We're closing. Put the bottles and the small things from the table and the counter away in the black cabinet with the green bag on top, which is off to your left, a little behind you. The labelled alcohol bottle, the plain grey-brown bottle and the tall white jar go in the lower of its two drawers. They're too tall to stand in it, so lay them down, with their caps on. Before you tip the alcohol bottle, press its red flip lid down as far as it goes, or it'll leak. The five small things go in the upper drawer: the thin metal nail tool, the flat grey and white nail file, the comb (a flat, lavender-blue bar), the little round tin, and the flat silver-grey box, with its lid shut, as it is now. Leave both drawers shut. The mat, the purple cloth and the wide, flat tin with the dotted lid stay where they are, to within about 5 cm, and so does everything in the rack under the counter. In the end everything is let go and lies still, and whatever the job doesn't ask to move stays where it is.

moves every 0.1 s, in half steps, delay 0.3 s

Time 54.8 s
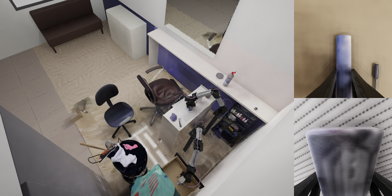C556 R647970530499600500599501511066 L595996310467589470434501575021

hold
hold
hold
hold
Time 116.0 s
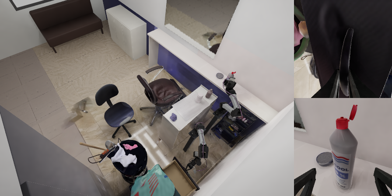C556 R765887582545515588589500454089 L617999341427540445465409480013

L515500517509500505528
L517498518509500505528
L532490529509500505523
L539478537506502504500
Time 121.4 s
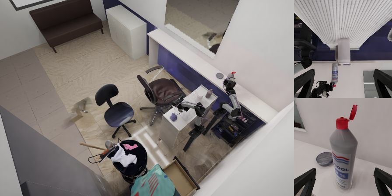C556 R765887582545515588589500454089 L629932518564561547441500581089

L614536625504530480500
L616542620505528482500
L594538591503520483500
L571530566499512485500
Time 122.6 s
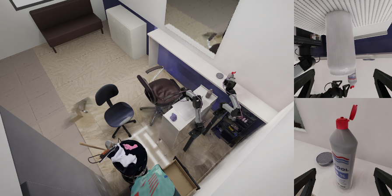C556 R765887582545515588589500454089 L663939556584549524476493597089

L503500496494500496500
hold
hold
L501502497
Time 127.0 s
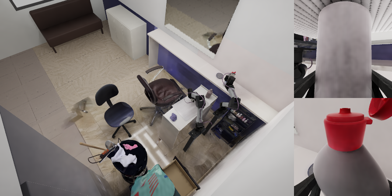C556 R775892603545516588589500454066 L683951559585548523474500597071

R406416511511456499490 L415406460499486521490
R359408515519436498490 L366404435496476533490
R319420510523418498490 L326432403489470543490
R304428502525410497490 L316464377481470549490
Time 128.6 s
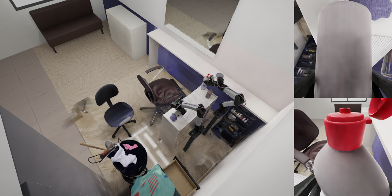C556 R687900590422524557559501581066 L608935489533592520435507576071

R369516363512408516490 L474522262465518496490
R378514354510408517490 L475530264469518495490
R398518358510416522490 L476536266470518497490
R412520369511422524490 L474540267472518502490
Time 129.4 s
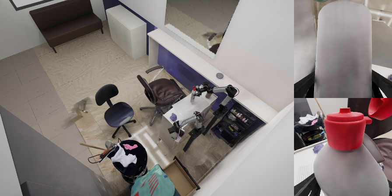C556 R648923551406525475477509597066 L594943418527596498429521568071

R495500489510490517490 L498554260462516509490
R495500494508492512490 L501554258459514511490
R496500497506494508490 L508556258456514510490
R496500497505496506490 L512556258452514511490
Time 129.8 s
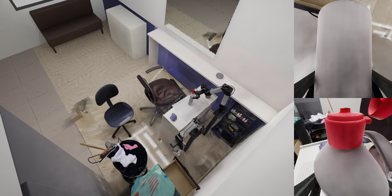C556 R645929546408520466466505594066 L593951383521597489428523566071

R496500497505496506490 L517560258450514510490
R496498497505496506490 L518560257445512510490
R497500499503498505490 L520572261443512509490
R497500499504498505490 L522580264441512510490
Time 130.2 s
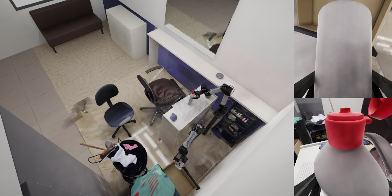C556 R645929546408518465465503594066 L596962350514596476428527564071

L521604291444512509490
L517624315446510508490
L510630362457508507490
L503628399463506506490
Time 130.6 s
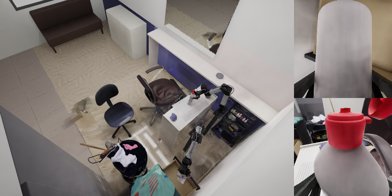C556 R645929546408517464464501593066 L601978318507590458428534561071

L501606427471504505490
L501586436471502505490
L506566442474502506490
L511558448476500505490
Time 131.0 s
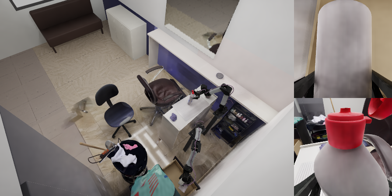C556 R644929546408516464463500593066 L606999302504586449429539559071

L520546453479498503490
L523536456481496502490
L520520462483498501490
L512506465482498500490
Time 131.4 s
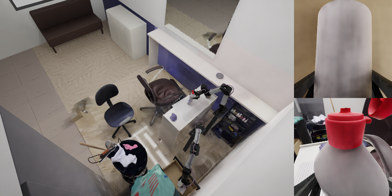C556 R644929546408516464463499593066 L606999299501584446430540560071

L510504473485498501490
L507502477487498500490
L509502481487498500490
L509502481487496500490
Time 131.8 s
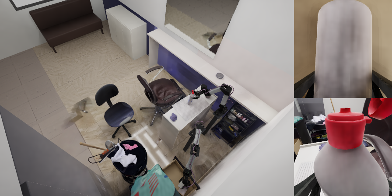C556 R644929546408516464463499593066 L608999297501583444430541559071

L509502482487496500490
L509502482487496500490
L508502483488498499490
L509500487491498500490
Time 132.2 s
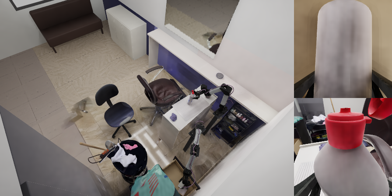C556 R644929546408516464463499593066 L608999296501582443430541558071

L508498489495498498490
L506498495
hold
hold
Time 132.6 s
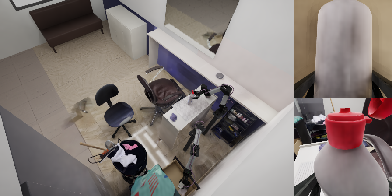C556 R644929546408516464464499593066 L608999294500580440430543557071

hold
L496498500
L496498500
L496498500
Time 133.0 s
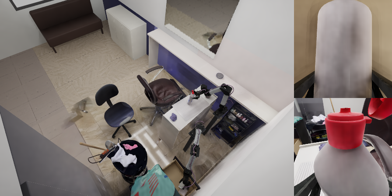C556 R644929546408516464464500593066 L609999294501579439430544556071

L496498500
hold
R500500500498500501525 L497498499500500500520
R500500500498500501525 L499496498500500500520
R507498501500500500522 L498488496500500500518
R514504502 L499486498
R536502510496500495500 L499468498
R552496513496498495500 L498450496
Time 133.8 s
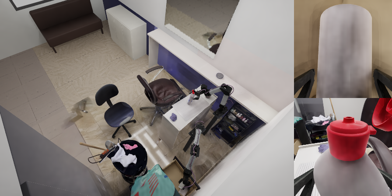C556 R644928546408515465464497593089 L609999293501579438429544555089

R575486522495498494500 L493422514506500499500
R585480522495494494500 L489394529511498499500
R583474521492492488500 L473376566519496498500
R575476518487492482500 L455374596528494498500
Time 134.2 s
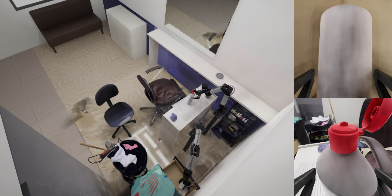C556 R648926549407514466466496594089 L609999294502579439430544556089

R551468520488494475500 L439398639540494496500
R534460521490498469500 L439426670548494495500
R517460517495504461500 L452446690556492491500
R510464511499510450500 L468454701557490489500
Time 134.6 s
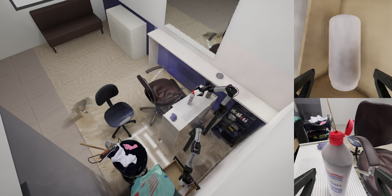C556 R658919556407517469467495594089 L606999303504584446430540559089

R496476506501514442460 L479446700556488487500
R487484500503516437460 L482436701551488487500
R487510491497512442460 L484426700549488486500
R492536493491512444460 L487422703548488484500
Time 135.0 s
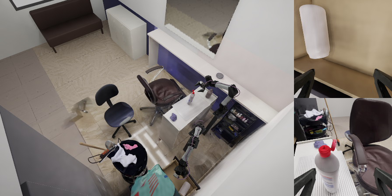C556 R658906563408529474470493595080 L595999328507594466432530567089

R508554494486510456460 L496420703545488483500
R514548493487508468479 L506418705546488481500
R518534491488504479500 L516416707544488477500
R514524491491502485500 L522414706542488476500
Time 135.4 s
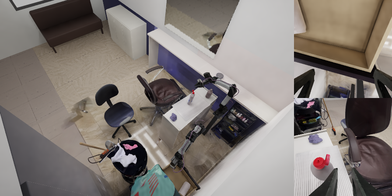C556 R652901564415550482475493596001 L587989357513598486433520571089

R511520490490500489500 L532412708541486474500
R509516491491500491500 L538410708540486472500
R507512492492498493500 L545408704537486470500
R504510494493498494500 L553408703534486469500
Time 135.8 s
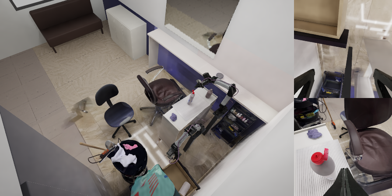C556 R654903564418554483477495597000 L584980381519598498434514573089

R501504497 L562406703533484467500
L569406699532484465500
L575406697530484466500
R499496498 L581408696529484464500
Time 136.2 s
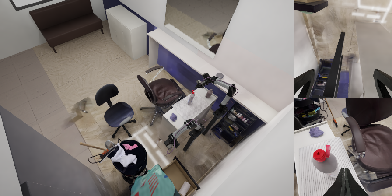C556 R655905563420557481477500597000 L583969409527596510435510575089

L587410695527484463500
L588410691526484461500
L593414688526484461500
L596416685523484460500
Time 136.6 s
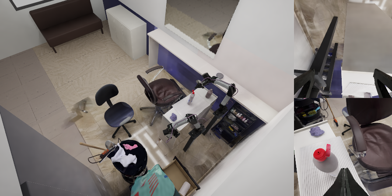C556 R655906563420557480476500597000 L587957442535591521436506577089

L603420681523484460500
L603422677523486460500
L606424673524488458500
L606424669524488458500
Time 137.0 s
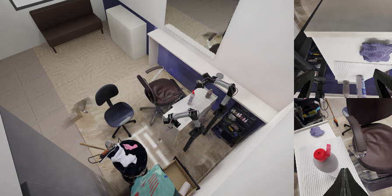C556 R655905563420557480476500597000 L592949467541587529438503578089

L604424665524492458500
L603422664525494459500
L607424657525496459500
L612430653525500455500
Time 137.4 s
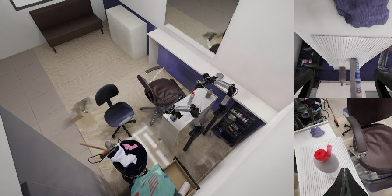C556 R655905563420557480476501597000 L603943496550578537441501581089

L617434640522502452500
L619440630518504449500
L601448596512502455500
L581454568507500459500
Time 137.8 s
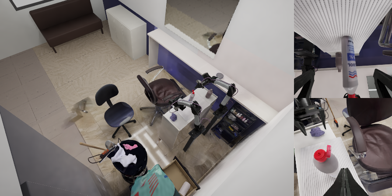C556 R655905563420557480476500597000 L618934522560567543447494584089

L550466532503496468500
L527476510496494473500
L518484496493494477500
L519486493492496479500
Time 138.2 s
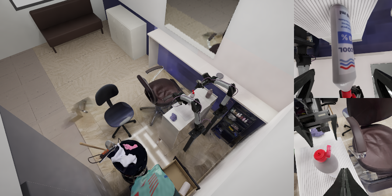C556 R655905563420556480476500597000 L632928539571555544452492587089

L518486491492496479500
L517488490493496481500
L517490490492498484500
L515494489491498486500
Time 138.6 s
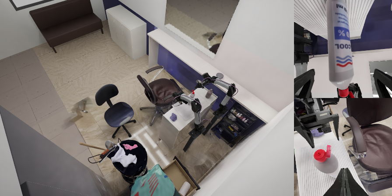C556 R655905563420557480476500597000 L633927541572552546450492586089

L511498490493498490500
L506502493496500495500
L505504496
L501504497
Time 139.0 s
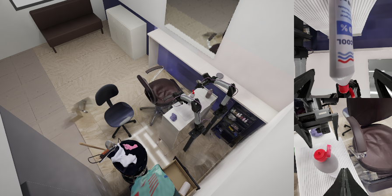C556 R655905563420557480476500597000 L634926540575548546449497586089

L501504497
hold
hold
hold
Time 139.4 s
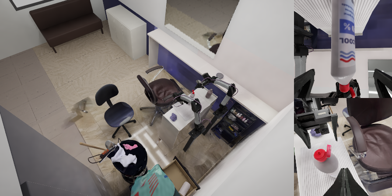C556 R655905563420557480476500597000 L635925539575547545449499586089

hold
L504506505
L511510510
L527520520
L541526531
L553528542
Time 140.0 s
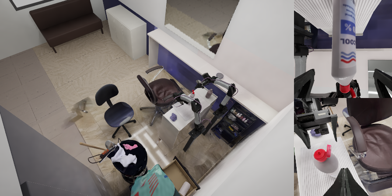C556 R655905563420557480476500597000 L635926539576547545449500586089

L552520550509496505500
L543508553512494507500
L535500552514494507500
L519492546514494507500
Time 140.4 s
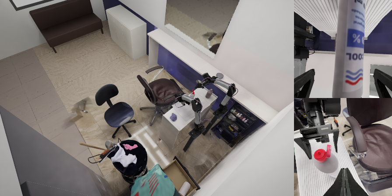C556 R655905563420557480476500597000 L644934541578548541451506587089

L509486538514494507500
L499480527514494507500
L496476520511496506500
L496474515511496506500
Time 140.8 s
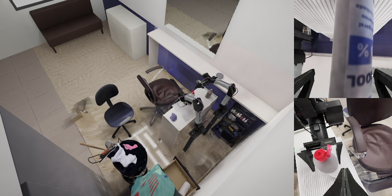C556 R655905563420557480476500597000 L651939546577548541450505587089

L495472513511498506500
L497472512512498507500
L496472511511500506500
L498476510510500506500
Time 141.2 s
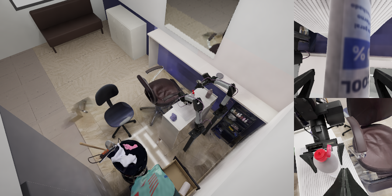C556 R655905563420557480476500597000 L651940548577548543449505586089

L498488505506500504500
L498494505
L497498504
hold
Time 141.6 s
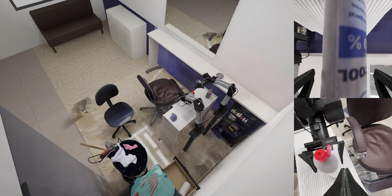C556 R655905563420557480476500597000 L651937548576547545448501586089

L498498501501500502460
L498498501501500502460
L498498501501500502460
L498500501500500500460
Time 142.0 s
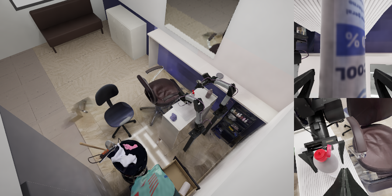C556 R655905563420557480476500597000 L651936549575547546448500586080

L498500501500500500460
L498500501500500500460
hold
hold
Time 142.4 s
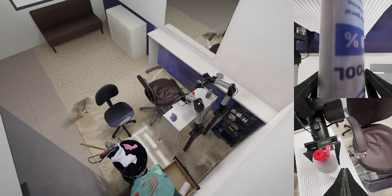C556 R655905563420557480476500597000 L651936549575547546448499586061

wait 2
R496492497500498500500
R493484494500496500500
R481480487500492500500
R464476479503490501500
R448500474500490500500
R440530475498494496500
R453538480
